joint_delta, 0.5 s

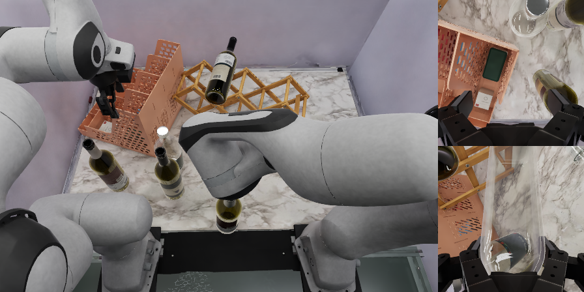R joints 29 -15 47 -151 128 198 -45, 247 31 217, 50 34 -80, -65 -46 -60, 60. L joints 1 -41 1 -152 0 112 46, 334 310 315, 1 0 -100, -100 0 -1, 85. Camera -165 40 935, 50 -2 -87, -2 -100 1

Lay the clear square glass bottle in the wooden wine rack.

R487416539407417426448460
